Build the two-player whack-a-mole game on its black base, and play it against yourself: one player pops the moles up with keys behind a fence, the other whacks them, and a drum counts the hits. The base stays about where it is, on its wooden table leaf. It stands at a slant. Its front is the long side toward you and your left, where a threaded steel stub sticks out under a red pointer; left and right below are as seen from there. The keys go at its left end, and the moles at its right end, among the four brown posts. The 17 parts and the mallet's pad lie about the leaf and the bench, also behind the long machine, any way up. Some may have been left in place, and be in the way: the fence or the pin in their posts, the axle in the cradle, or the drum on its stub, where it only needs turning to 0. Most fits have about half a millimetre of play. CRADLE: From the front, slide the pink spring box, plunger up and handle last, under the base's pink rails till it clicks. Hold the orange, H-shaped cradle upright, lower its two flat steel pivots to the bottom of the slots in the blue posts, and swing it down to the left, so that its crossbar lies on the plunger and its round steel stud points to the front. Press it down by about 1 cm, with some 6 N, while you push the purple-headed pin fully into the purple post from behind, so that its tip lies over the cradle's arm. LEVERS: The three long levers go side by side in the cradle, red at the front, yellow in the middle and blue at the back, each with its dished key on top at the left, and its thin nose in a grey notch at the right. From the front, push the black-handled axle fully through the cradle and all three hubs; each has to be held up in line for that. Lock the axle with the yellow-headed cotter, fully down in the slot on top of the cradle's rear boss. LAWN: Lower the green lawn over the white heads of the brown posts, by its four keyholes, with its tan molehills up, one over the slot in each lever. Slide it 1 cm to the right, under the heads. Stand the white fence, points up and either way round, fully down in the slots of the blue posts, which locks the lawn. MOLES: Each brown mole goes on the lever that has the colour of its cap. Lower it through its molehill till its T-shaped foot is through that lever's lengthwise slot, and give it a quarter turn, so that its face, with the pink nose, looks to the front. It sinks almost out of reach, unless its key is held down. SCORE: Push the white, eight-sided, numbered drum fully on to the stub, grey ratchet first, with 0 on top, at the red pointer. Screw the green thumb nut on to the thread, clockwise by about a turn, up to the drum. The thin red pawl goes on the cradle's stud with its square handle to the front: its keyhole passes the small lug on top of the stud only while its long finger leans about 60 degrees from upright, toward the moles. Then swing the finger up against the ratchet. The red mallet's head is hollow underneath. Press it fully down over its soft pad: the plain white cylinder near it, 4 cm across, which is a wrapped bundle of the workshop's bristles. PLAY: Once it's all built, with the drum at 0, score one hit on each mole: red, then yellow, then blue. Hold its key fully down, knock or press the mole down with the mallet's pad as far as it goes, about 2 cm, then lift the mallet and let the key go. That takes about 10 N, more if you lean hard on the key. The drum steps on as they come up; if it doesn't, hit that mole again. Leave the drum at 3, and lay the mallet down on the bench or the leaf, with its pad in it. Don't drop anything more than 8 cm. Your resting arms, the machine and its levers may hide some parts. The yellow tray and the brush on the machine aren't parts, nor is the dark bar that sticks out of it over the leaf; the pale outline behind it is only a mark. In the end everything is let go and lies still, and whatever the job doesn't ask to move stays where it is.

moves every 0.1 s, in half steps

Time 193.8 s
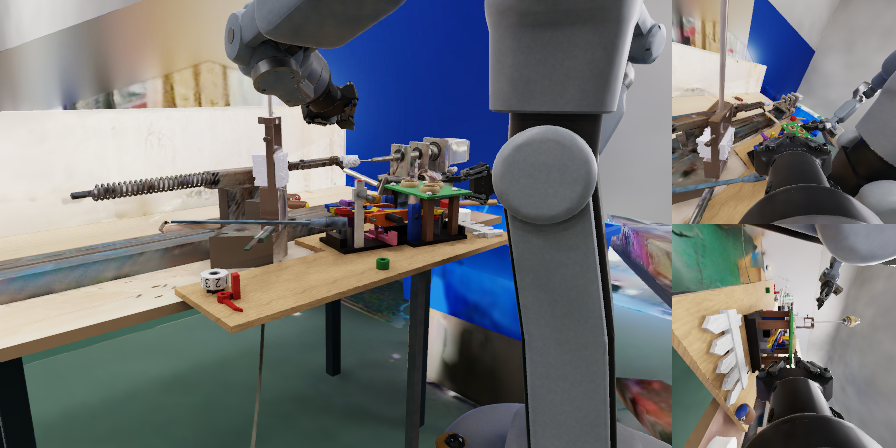C514 R551548525403507478493400501017e669467563 L504509479536541584591465478000e523456343

R514494504 L500500504487522526500
R532494507 L499502505488522528500
R545502511 L500502504491522528500
R545502513 L501504506490522527500
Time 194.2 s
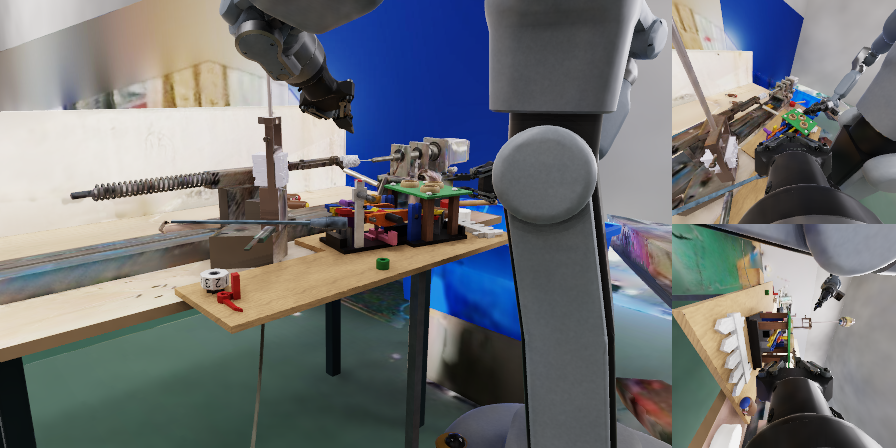C514 R557547526403505478494400502017e670464563 L504511479538556573592481466000e519460347

R540506509489504490500 L501504506490522527500
R540512505478508478500 L501502506493524527500
R535510496473506477500 L503504505493524527500
R528508493471506478500 L502506508491522528500
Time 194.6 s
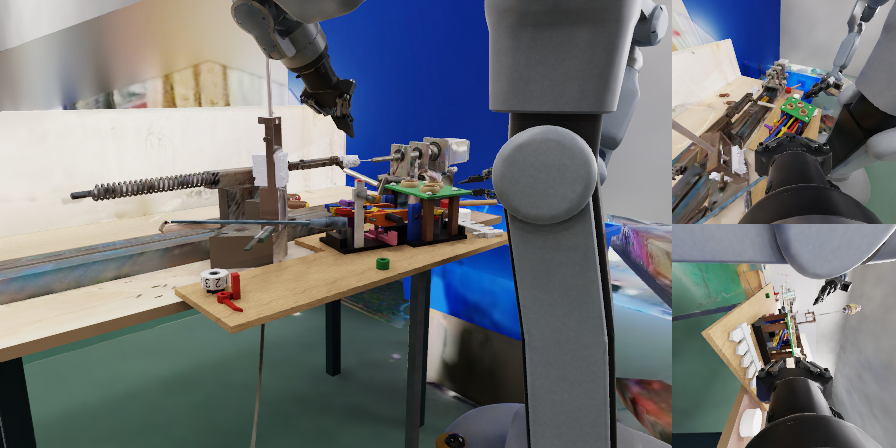C514 R566549527403516481481403517017e670457566 L504513480537569562588497452000e513463352

R524508493472506479537 L502506508493524527500
R523508489472504479537 L505504509493526527500
R522508490471504478527 L502506508493524527500
R521508488471504478509 L503506510493524527500e465490527
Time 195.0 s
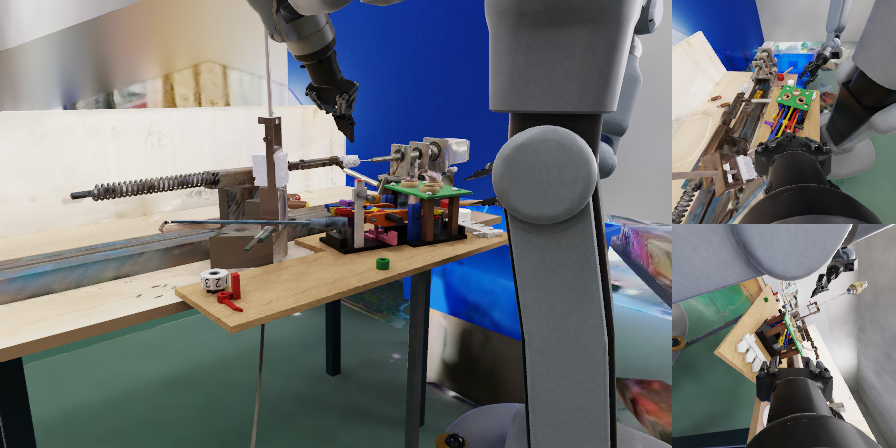C514 R571551526406527481468413538053e669451570 L505515481532579552577510437000e508464357

R520506486469504479500 L503508510494526525500e463486528
R520508486469504479500 L503508510494528525500
R519508484469504479500 L502510511492528526500
R520506483469504479500 L503510510494528525500
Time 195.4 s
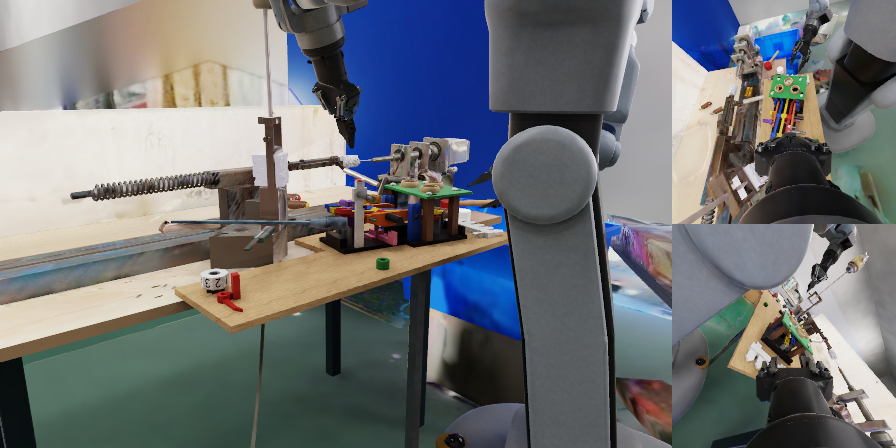C514 R575551524410537478457430557053e666445575 L505518482525588541561519423000e501463364

R520506483470504480500 L503512512494528525500e465484535
R520508486470504480500e487478514 L502514511493528523500e461478537
R520510486469504479500 L498514513493530523500
R519508489470504480500 L497516511492530521500
